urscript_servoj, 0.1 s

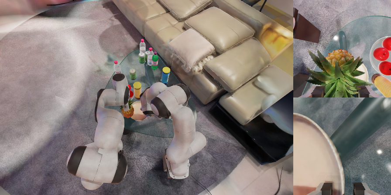R joints 27 26 6 -141 114 169 -13, 363 -48 23, 14 35 -93, -35 -86 -37, 25. L joints 17 -36 -35 -153 -23 120 -57, 343 126 310, 0 0 -100, 98 19 0, 35. Camera -192 -14 1268, 51 -1 -86, -3 -100 0
servoj([0.4779, 0.4520, 0.1103, -2.4573, 1.9945, 2.9526, -0.2330]) # right
rq_move(175) # right
servoj([0.2903, -0.6347, -0.6131, -2.6726, -0.4074, 2.0911, -0.9959]) # left
rq_move(139) # left

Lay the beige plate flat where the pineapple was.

servoj([0.4740, 0.4568, 0.1138, -2.4488, 1.9789, 2.9556, -0.2184]) # right
rq_move(211) # right
rq_move(173) # left
